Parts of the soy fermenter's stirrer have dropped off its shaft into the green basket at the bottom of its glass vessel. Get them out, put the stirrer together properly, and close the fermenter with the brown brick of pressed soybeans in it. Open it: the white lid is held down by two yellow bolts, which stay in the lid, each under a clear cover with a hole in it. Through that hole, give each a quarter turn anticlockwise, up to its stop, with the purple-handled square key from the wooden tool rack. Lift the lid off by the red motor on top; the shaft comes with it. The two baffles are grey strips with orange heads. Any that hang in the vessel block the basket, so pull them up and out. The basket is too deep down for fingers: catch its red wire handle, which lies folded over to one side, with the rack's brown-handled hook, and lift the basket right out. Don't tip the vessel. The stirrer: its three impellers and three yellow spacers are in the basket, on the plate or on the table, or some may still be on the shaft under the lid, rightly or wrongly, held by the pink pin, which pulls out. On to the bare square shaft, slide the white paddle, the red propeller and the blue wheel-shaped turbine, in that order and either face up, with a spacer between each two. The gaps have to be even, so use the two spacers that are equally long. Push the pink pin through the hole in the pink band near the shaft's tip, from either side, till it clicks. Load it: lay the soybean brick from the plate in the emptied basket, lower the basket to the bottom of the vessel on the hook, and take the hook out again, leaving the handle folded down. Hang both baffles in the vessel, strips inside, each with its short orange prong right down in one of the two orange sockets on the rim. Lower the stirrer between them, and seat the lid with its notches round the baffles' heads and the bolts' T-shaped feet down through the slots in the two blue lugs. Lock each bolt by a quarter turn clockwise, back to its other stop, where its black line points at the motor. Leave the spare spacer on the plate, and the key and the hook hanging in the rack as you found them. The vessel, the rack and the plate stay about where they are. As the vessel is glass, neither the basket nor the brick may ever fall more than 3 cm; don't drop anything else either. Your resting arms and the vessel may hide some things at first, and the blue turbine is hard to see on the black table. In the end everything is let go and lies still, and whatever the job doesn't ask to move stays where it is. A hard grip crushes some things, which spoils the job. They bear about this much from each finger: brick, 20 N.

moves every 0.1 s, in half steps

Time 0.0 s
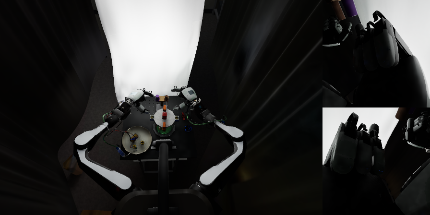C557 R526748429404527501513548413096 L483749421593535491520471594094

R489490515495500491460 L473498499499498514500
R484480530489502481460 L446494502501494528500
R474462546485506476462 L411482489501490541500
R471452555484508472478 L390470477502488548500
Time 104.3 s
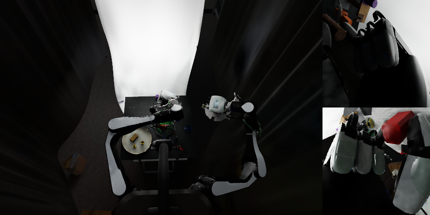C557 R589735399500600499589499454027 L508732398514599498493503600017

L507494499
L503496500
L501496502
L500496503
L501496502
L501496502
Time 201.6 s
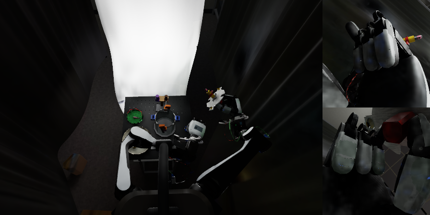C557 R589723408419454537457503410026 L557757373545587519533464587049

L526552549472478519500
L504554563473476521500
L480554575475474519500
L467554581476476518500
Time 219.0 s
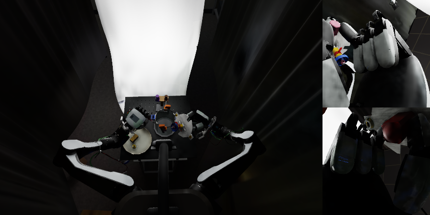C557 R539735373422454457546504411026 L484737386580558515543426551011

L603410493545540464494
L595424494538536467494
L588440492530530474494
L575472483515518484494
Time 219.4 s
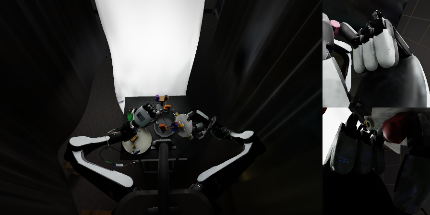C557 R539735373422454457546504411026 L502722385593536507534408518011

L564496471506508492494
L542502475502506496494
L521502482499506496494
L506500495
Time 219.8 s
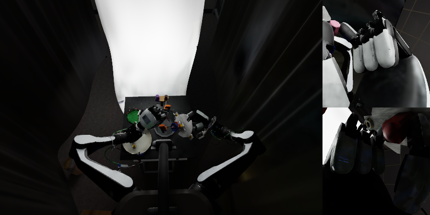C557 R539735373422454457546504411026 L509722381594533505532407515011

hold
L500496500
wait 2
L503498495497498500494
L505498490496494501494
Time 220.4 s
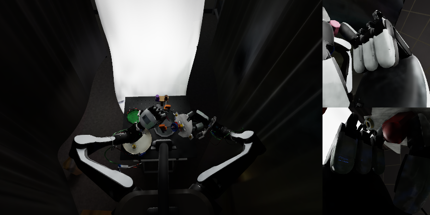C557 R539735373422454457546504411026 L509722381594533506532407516011

L507498483494494500494
L507498481496496498494
L507500483
L508500488
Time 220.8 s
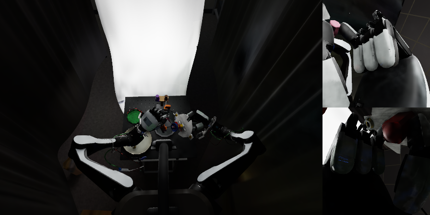C557 R539735373422454457546504411026 L510722378594533508531407519011

L505500490
L505502490
L505502493
L503500497
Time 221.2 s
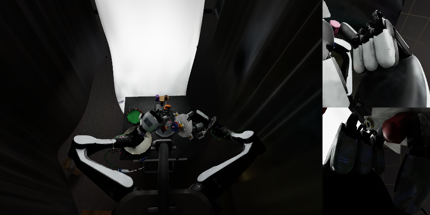C557 R539735373422454457546504411026 L511722377594533508531407519011

hold
hold
L502502499497500500494
L502502496
L505500493
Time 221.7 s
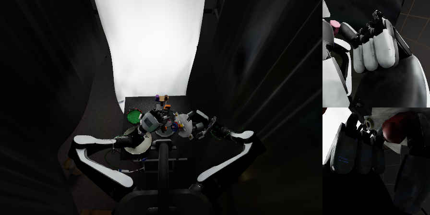C557 R539735373422454457546504411026 L511722377594532508530407520011

L505502493
L505502493
L503502492
L505502490
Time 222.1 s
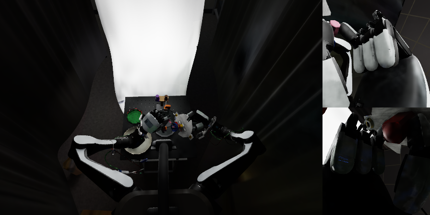C557 R539735373422454457546504411026 L512722376594533508531407520011

L505502490
L505500493
L502500496
hold
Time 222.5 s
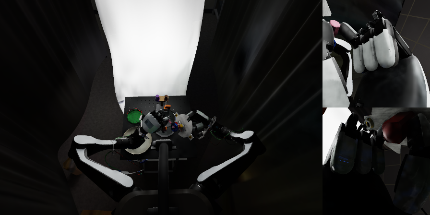C557 R539735373422454457546505412026 L512722376594533509531407520011

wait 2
L500500503
L497500508
L492500512
L492500515
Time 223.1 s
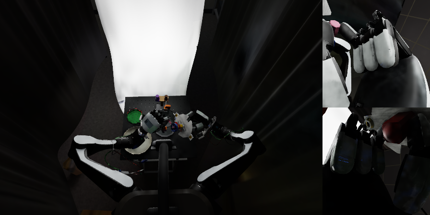C557 R539736373422455457546504412026 L512722376594532507530407521011

L494498511
L495498507
L498500504
L498500504
L498500504
L498500504
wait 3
L500500500500494497494
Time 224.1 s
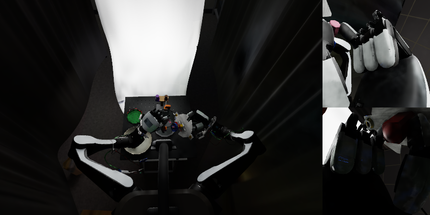C557 R539735373422454457546504411026 L511722377594533508530407520011

L502500496500492497494
L505500490
L510502484
L507502486
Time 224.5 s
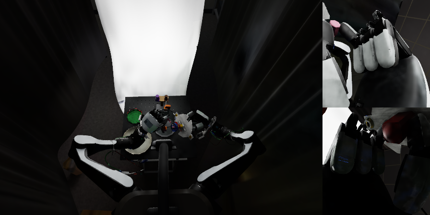C557 R539735373422454457546504411026 L511722377594532512529407521011

L508502488
L506502492
L503500495
hold
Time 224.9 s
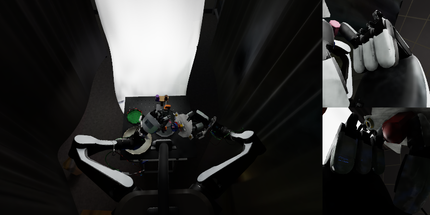C557 R539735373422454457546504411026 L511722376594532512529407521011

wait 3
L497502503
L495502510
L493500514
L492500515
L494500511
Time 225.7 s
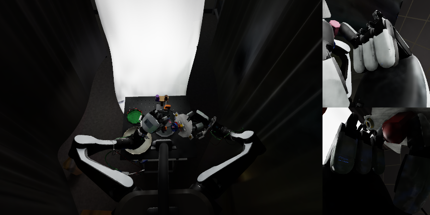C557 R539735373422454457546504411026 L511722377594531510529407522010

L497500505
hold
hold
L500500500500498500494
L500500497
